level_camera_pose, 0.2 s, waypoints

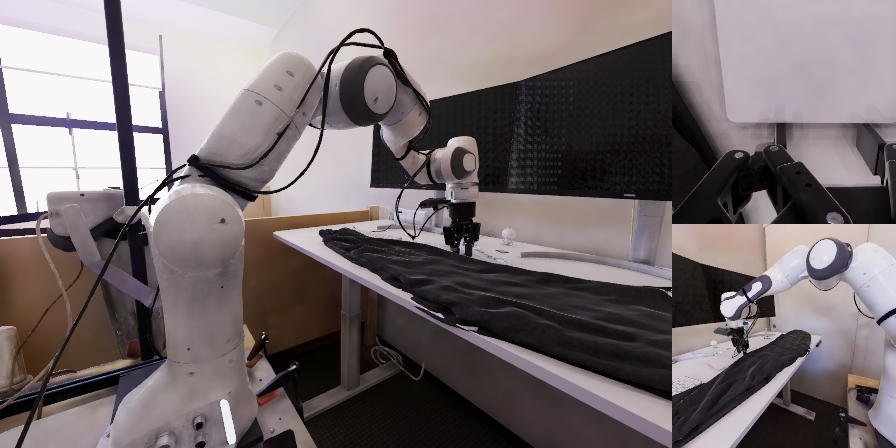R 387 232 802, 5 100 -6, 88 -2 47, 56. Camera 242, 0 17 99, 100 0 0
R597558450505600494588498547056

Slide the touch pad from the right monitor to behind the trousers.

R591558457505600495588498547056
